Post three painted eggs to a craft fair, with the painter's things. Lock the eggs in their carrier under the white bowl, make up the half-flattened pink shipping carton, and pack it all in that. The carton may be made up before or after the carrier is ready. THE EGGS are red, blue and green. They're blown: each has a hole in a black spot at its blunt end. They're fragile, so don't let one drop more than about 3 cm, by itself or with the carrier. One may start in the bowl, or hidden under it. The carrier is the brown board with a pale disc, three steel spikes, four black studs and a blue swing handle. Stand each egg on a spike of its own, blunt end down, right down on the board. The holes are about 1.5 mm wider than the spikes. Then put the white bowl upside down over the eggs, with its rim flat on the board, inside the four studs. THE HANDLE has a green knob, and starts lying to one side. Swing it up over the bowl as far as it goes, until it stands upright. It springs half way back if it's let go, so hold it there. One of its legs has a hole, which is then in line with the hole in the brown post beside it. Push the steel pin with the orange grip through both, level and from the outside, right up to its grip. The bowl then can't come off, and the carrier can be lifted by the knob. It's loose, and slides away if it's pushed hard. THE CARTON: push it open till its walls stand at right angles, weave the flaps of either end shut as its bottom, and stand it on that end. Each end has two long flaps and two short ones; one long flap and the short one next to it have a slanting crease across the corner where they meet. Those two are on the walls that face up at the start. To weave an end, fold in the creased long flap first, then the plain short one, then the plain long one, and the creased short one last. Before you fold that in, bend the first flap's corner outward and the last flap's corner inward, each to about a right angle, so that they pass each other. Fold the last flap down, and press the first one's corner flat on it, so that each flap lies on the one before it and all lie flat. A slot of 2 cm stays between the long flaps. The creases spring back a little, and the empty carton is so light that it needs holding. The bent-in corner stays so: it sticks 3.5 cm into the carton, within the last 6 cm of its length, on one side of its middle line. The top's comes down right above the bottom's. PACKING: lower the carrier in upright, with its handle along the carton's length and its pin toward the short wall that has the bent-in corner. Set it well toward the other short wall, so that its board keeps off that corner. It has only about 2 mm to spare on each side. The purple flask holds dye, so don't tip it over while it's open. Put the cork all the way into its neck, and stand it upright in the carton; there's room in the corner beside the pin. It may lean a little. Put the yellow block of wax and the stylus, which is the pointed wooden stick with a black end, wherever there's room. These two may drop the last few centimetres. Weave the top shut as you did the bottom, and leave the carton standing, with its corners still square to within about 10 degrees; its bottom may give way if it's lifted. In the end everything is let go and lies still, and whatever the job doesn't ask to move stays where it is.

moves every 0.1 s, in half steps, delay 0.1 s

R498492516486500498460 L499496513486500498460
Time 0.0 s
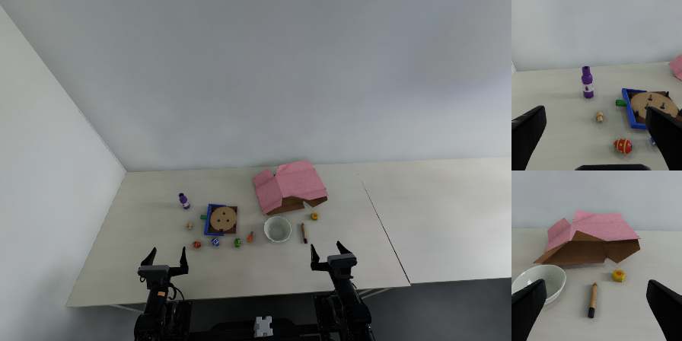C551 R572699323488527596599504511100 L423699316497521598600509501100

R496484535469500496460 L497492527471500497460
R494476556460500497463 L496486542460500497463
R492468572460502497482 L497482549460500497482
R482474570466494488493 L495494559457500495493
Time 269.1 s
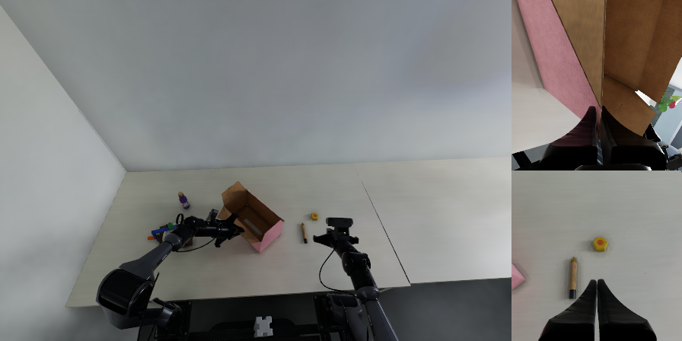C551 R581704338501571571600503496000 L493707336575560528545422544003

L493520491511500489498
L492518492504500495498
L494516493
L494516493
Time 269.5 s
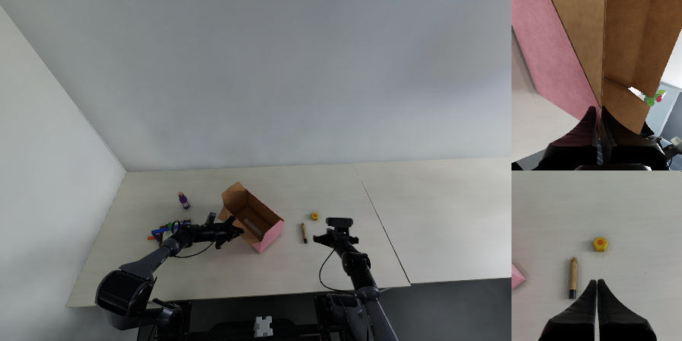C551 R581704338501571571600503496000 L492707335579552533539416538003

L494516493
L494516493
L494516493
L494514493
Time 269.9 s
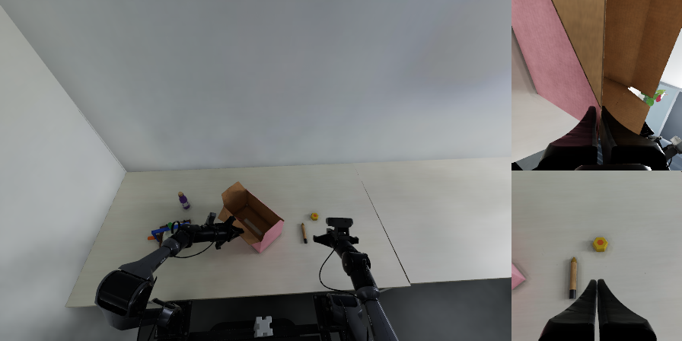C551 R581704338501571571600503496000 L492707335579551533539416538003

L496514494
L497514492
L497514492
R468474510500496500500 L496512494
R434450523500494500500 L496514494
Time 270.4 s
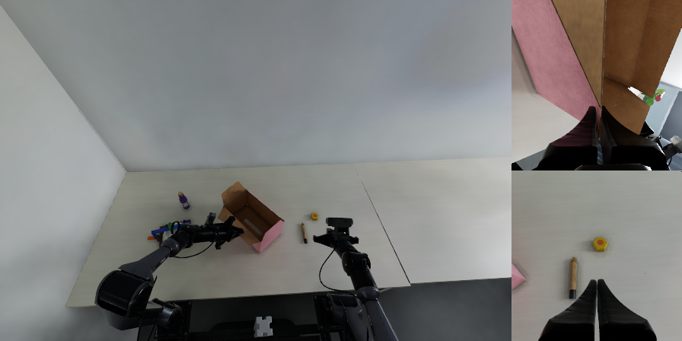C551 R579704338500571571600503497000 L492707335579551533539416538003

R422440531503494499500 L496514494
R427442535504496500500 L498514495
R431456532503496499500 L496514494
R453472524 L496514494
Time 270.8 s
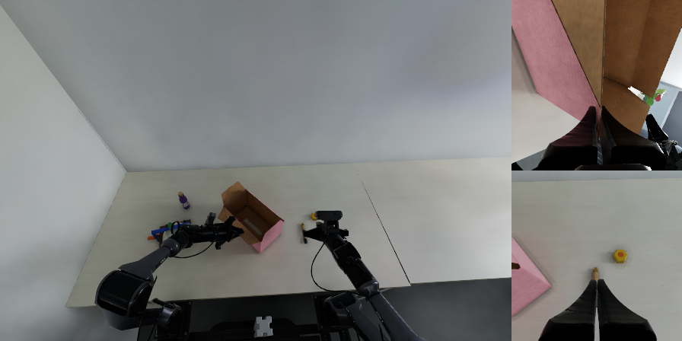C551 R567695342496569572600504502000 L492707335579551533539416538003

R451474525501498498500 L496512494
R441476528502496496500 L496514494
R426472532503494499500 L496514494
R448478526 L498512495
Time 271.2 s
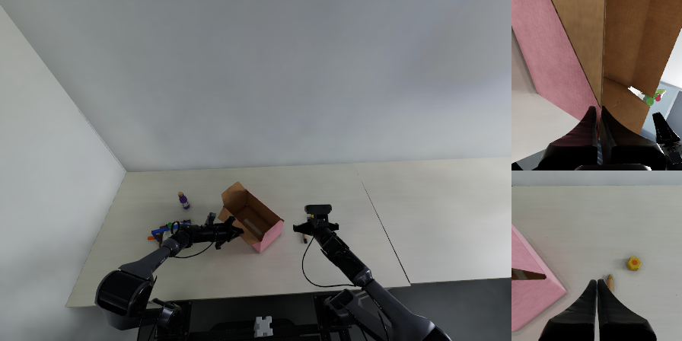C551 R555691346494570571600503506000 L492707335579551533539416538003

R446484525503496499500 L498514495
R438484529503494497500 L496514494
R423484533503492497500 L495512496
R444486526 L495514496
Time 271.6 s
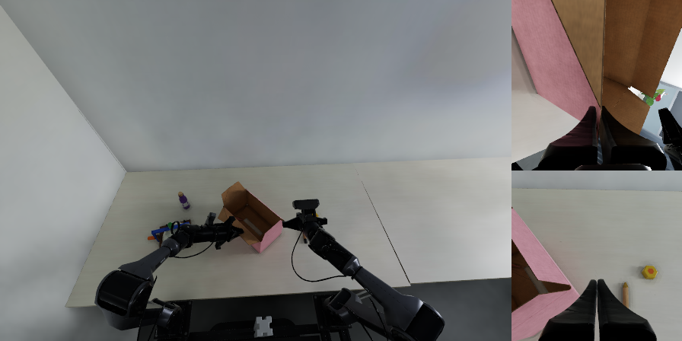C551 R545689350491569572599504510000 L492707335579551533539416538003

R444492526503496499500 L496514494
R437496528503494499500 L498512495
R423496533503494497500 L498514495
R444496526503494497500 L496514494
